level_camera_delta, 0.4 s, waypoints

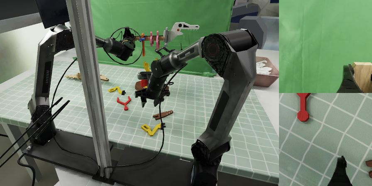R 41 456 635, -17 93 33, 97 9 23, 50. L -53 266 966, 2 2 100, -9 -100 3, 24. Camera 531, 0 54 84, 100 0 0

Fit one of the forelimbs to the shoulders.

R492513431473453475499 L500500500500500500476
